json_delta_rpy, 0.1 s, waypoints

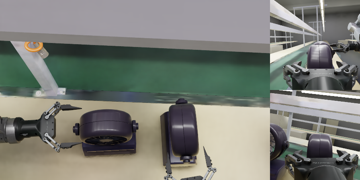R 348 -153 191, 98 19 0, 19 -96 19, 101. L 404 150 194, 12 -99 0, -99 -12 -3, 102. Camera 157 -19 1151, 36 2 -93, 5 -100 0

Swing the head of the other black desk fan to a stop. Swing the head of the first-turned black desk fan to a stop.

{"right": {"position": {"x": 23.8, "y": 4.4, "z": 2.3}, "rotation": {"roll": -0.3, "pitch": -0.4, "yaw": 0.1}, "grip": 1.00}, "left": {"position": {"x": 1.4, "y": -23.9, "z": 2.3}, "rotation": {"roll": -0.2, "pitch": 1.0, "yaw": -0.2}}}
